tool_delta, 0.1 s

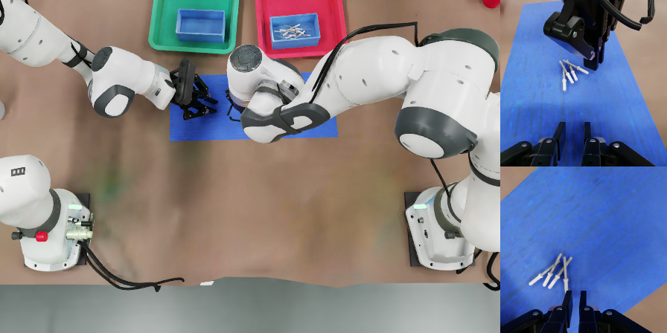R -21 1229 435, 0 100 -2, 80 -1 -60, 12. L -126 1240 472, 69 72 -7, -11 0 -99, 24. Camera 1257, -1 97 23, 100 1 0

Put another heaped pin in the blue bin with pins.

R502488511501503501501 L500500500500500500501
